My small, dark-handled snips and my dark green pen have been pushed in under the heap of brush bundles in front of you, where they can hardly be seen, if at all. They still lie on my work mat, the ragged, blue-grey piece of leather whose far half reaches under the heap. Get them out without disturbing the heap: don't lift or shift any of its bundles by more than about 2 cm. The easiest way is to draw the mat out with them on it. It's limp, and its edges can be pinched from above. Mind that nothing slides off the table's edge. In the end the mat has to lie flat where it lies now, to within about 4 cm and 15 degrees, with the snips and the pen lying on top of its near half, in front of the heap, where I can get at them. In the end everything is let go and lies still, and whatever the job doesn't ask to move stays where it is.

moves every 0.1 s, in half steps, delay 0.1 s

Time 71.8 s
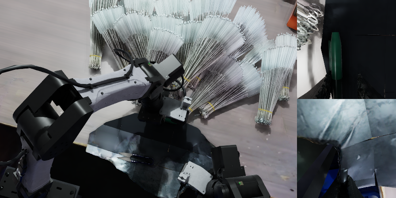C569 R550713261487599505551502586008 L523709313527595483472491404031

R499498506 L526494558521498492500
R499498506 L526496558521498492500
R499498506 L526496558520498490500
R499498506 L526496558520498490500
R499498506 L524498556521498492500
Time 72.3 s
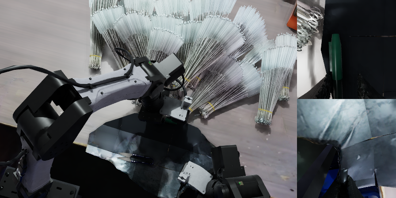C569 R550713262487599507552501586009 L524708313528594482471491405031

R502500491 L519502553521496494500
R504504460481496498493 L514504546520496496500
R506506448477494497493 L509504543518496496500
R506506448477494497493 L507502535516496497500
R506506450477494497493 L507500525512498498500
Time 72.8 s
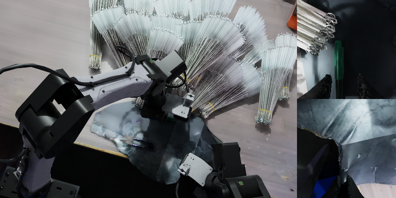C569 R549712269487598517554493584009 L525709316530595487471496404031

R506506452479496498493 L505498513506498499500
R504506452479496498493 L503498505
R503506456479496498493
R502504461484498499493
R502504469485498499493 L499502496
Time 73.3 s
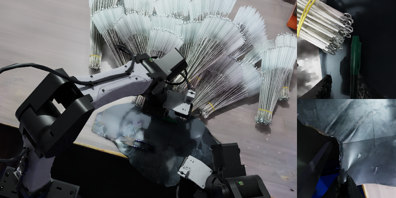C569 R550712266487598513552496585009 L526708319531595491472500404031

R501504475490498500493 L499502496
R501502485494500499493
R500502492
hold
hold
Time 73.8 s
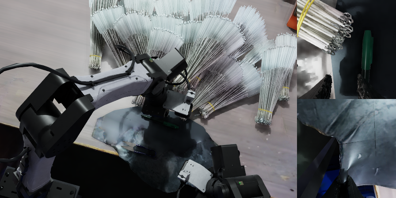C569 R550713263488599507552500586009 L526709319531595491472500404031

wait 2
L494500483
L488500470
L484504462500500500505
L481502459500500500505
L493492467
L499488478507500493500
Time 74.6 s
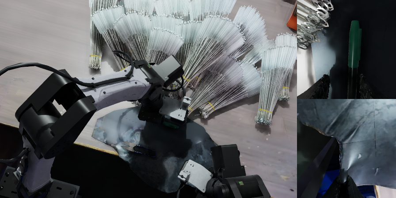C569 R550713263488599507552500586009 L523713315527595488472496404035

L501494487507500493500
L500502490505500493500
L503504493505500495500
L503508493505500495500
L501506494505500495500
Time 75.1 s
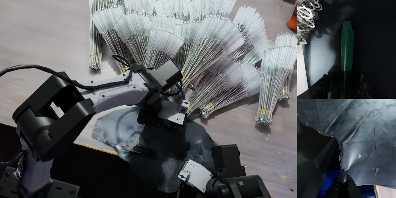C569 R550713263488599508552500585009 L523714313529595489472497404035

L501506494505500495500
L501506494504500497495
L501506494504500497495
L500506492504500497494
L498506490502502500494
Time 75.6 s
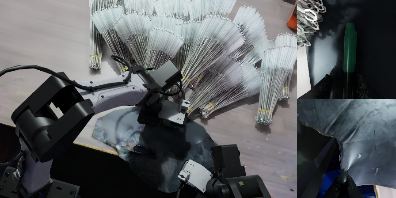C569 R550713263488599508552500585009 L524714314531595491473499404030

L496506489500502500494
L495506487498502502494
L493506487498502502494
L493506487496502503494
L491506488496500503494
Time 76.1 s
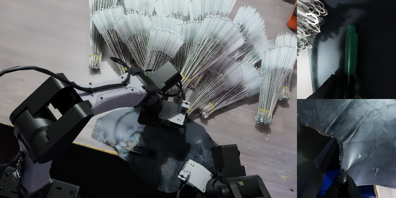C569 R550713263488599508552500585009 L524714314532594492473502404020

L492506491496500503494
L492504491496500503494
L493504493497500505495
L493504493496500503495
L493504495497500505495
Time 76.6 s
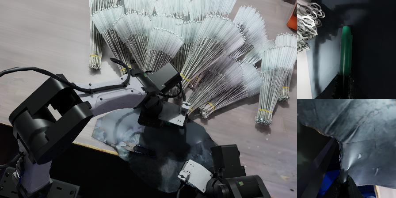C569 R550713263488599508552500585009 L524714314533594493472502404010

L493504495497500505495
L493504495496500503495
L493504495496500503495
L492486491496500503507
L492468489
L489444484
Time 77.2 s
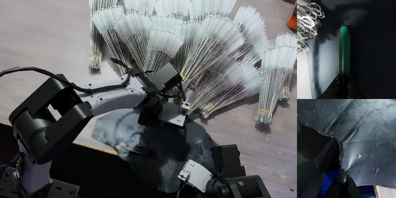C569 R550713263488599508552500585009 L524714313533594493472502404009

L489424478
L500424490
L516430507508498490500
L525440521511498485500
L530446526511498485500
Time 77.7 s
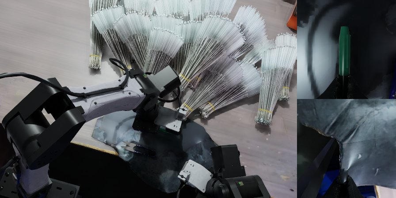C569 R550713263488599508552500585009 L519711307524596486472493404009

L533446530513498483500
L535446530515500483500
L530452526513500483500
L521468520510500488500
L513488514505500493500
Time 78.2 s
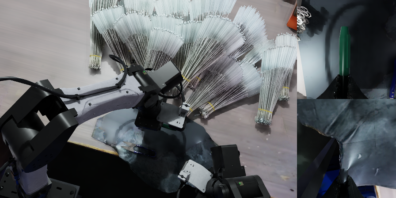C569 R550713263488599508552500585009 L522705309529595489472498404009

L508500509
L505502505
L505504503
L505504503
L505502503
L503504504
L502504502
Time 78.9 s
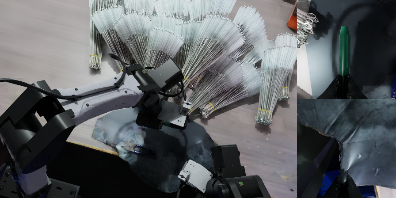C569 R550713263488599508552500585009 L522704310531595491472500404009

L502504502
L502504500
L500504498
L500504498
L500504498
R514500518 L507498496498512502500
R525500534 L515490493498522502500
R536500548500500502493 L520484490498532502500
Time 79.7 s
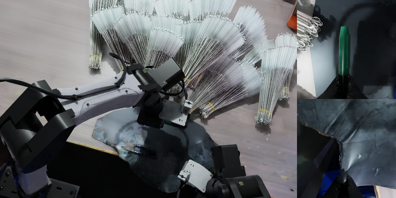C569 R551713263488599507553500585009 L524703311532594492471502404009

R538494564504498501493 L512486479495538505500
R536486576511496502493 L498496472494532509500
R535484583513496503493 L488506470492522510500
R539486582513498501493 L479512470490512510500
R539488582511498502493 L480512473490508510500
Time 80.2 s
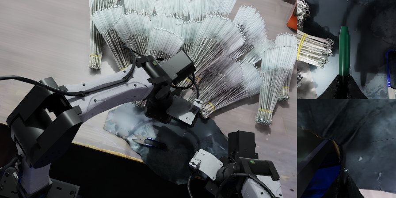C569 R558715270489599503556504583009 L529699313533594490457506410009

R528488564511496502493 L483512477492506510500
R527490560511496502493 L483512477492504510500
R525490554511496502493 L488510482493504507500
R528492556509498502493 L491506488495502505500
R520490549509500502493 L494504493
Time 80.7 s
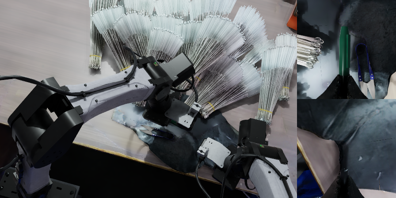C569 R564715277489599504555503583009 L528700310530594486454501411009

R518490545509500504493 L497502496
R517490541509500504493
R519492541507500503493
R517492541507500503493
R517492541507500503493
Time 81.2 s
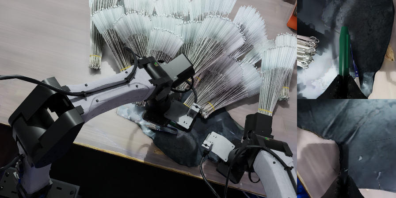C569 R566714281489599505556503583009 L527700309529595485454500411009

R519492541509500502493
R516492540509500502493
R513492534507500503493
R510492529507500503493
R508492527507500503493
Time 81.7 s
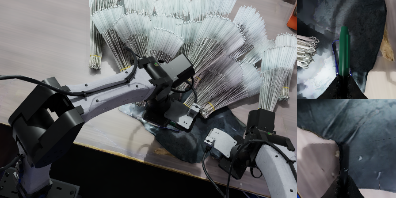C569 R568714284489599505556502583009 L527700309529595485454500411009

R507492525507500503493
R507492525507500503493
R506494521507500503493
R503496514
R499498506
